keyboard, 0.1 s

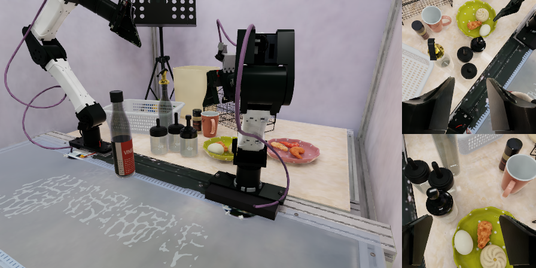R 47 181 827, -65 34 68, 72 2 69, 86. L -204 -7 857, 86 50 9, 15 -8 -99, 41. Camera 383, 0 34 94, 100 0 0

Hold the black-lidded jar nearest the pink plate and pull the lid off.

R> a3 f14 s1 i1 q2 L> d18 f18 s4 i1 e1 j2 x1
